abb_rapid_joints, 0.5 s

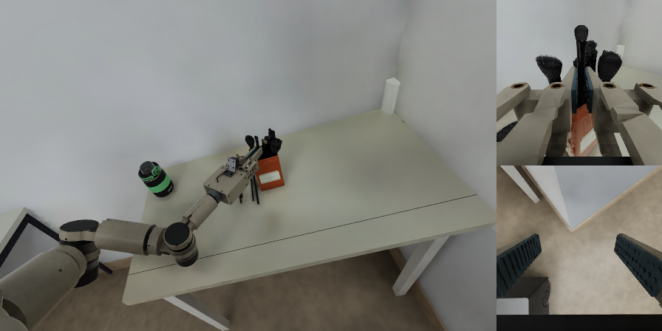R joints 117 -88 68 83 -11 -59 -154, 449 -433 -202, 41 -2 -91, -1 -100 2, 76. L joints 17 53 -4 -102 40 64 -102, 685 348 165, 99 -7 -13, -7 -100 -2, 7. Base. Head 32 50. Camera 297 22 624, 51 49 -70, 48 -84 -25
T_ROB_R: MoveAbsJ [117.4,-88.3,67.9,82.7,-10.7,-59.3,-153.8], vmax, fine, tool0;
T_ROB_R: g_MoveTo 75.6;
T_ROB_L: MoveAbsJ [17.3,52.7,-4.1,-101.8,40.4,63.9,-102.2], vmax, fine, tool0;
T_ROB_L: g_MoveTo 7.2;
Set_base [0.0,0.0,0.0];
Set_head [32.1,49.8];

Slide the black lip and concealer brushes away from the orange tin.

T_ROB_L: MoveAbsJ [17.0,53.2,-3.8,-101.1,38.7,63.7,-101.4], vmax, fine, tool0;
T_ROB_L: g_MoveTo 26.8;
